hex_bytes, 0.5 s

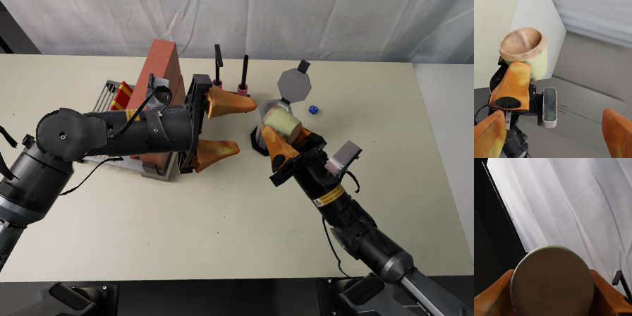R 96 481 280, -60 -28 75, 63 43 65, 54. L 23 406 233, 92 29 25, 20 -92 34, 80. Camera 847, 5 91 41, 100 -5 0

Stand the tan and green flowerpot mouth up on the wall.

8BD6D18098F088184BDF47FA8067FC80080080030B
